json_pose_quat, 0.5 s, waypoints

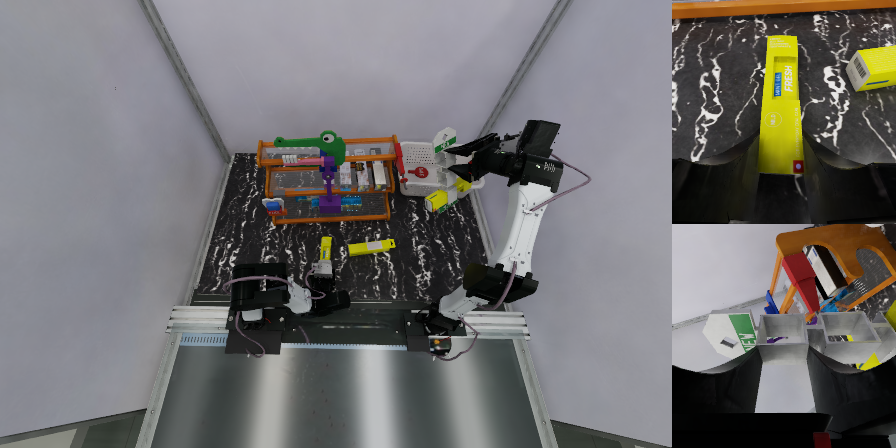R 373 -279 425, 73 48 -48, -39 -29 -88, 47. L 189 79 18, 96 -2 -27, -2 -100 0, 37. Camera -152 17 975, 49 2 -87, 3 -100 -1
{"right": {"position": [0.373, -0.279, 0.425], "rotation": [0.446, -0.763, 0.397, -0.247], "gripper": 0.047}, "left": {"position": [0.189, 0.079, 0.018], "rotation": [0.006, 0.795, -0.007, 0.606], "gripper": 0.037}}

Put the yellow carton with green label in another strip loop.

{"right": {"gripper": 0.001}, "left": {"position": [0.189, 0.081, 0.038], "rotation": [0.001, 0.795, -0.011, 0.606], "gripper": 0.027}}
